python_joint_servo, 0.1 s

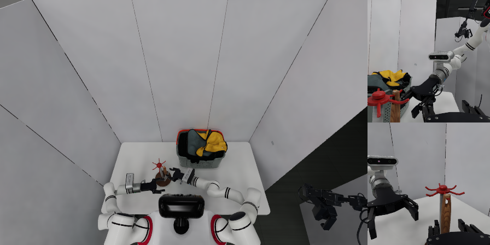R joints 32 97 -145 -91 -122 -2 166, 358 96 196, 42 86 -31, 90 -43 1, 44. L joints -14 -104 70 41 74 110 -66, 265 133 225, 13 -99 -4, -99 -13 4, 63. Camera -83 -23 1257, 65 2 -76, 0 -100 -2
right.servo_j([0.554, 1.696, -2.524, -1.590, -2.135, -0.037, 2.893])
right.gripper.move(0.044)
left.servo_j([-0.245, -1.814, 1.214, 0.716, 1.285, 1.926, -1.148])
left.gripper.move(0.063)

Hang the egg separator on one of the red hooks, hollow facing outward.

right.servo_j([0.528, 1.648, -2.534, -1.638, -2.132, -0.033, 2.897])
